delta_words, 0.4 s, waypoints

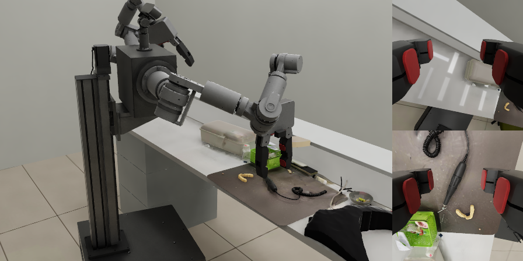R 321 749 1584, 5 100 2, -84 6 -54, 106. L -79 470 2358, 53 83 20, 74 -33 -58, 106. Base. Camera 848, 0 34 94, 100 0 0

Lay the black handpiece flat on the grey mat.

R left 5 down 24 away 18 cw 23 tipleft 3 L right 0 tipaway 0 B500500500
